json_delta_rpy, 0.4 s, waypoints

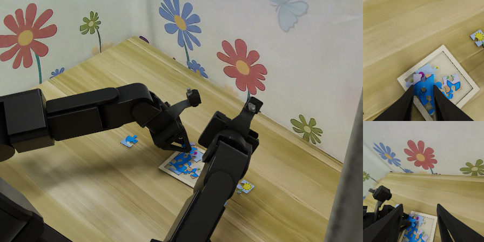R 580 -110 167, 75 59 -31, 45 -79 -42, 49. L 562 7 41, 47 -33 -82, -48 -87 8, 27. Camera -126 -697 987, 52 54 -66, 72 -69 0

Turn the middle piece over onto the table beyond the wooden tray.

{"right": {"position": {"x": -17.6, "y": 19.8, "z": -2.1}, "rotation": {"roll": 4.3, "pitch": -20.3, "yaw": 9.6}, "grip": 0.50}, "left": {"position": {"x": -12.0, "y": 28.3, "z": 60.2}, "rotation": {"roll": -20.5, "pitch": 3.4, "yaw": -1.2}, "grip": 0.25}}
